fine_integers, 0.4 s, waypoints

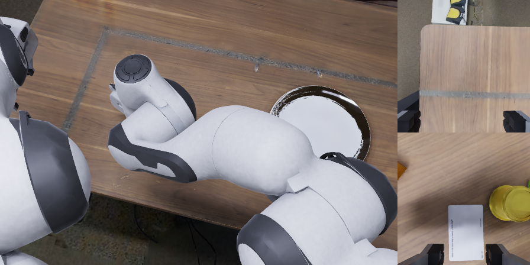R 465 281 65, 0 -1 -100, -40 -91 1, 39. L 438 552 204, 0 0 -100, 100 0 0, 77. Camera 76 66 1042, 38 9 -92, 24 -97 0
46454,28130,6493,30649,-6472,80,3923,43846,55173,20358,-22154,-22261,29,7683

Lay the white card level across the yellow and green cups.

48178,27819,1280,30765,-6236,36,2348,43859,55179,20359,-22149,-22266,25,7800
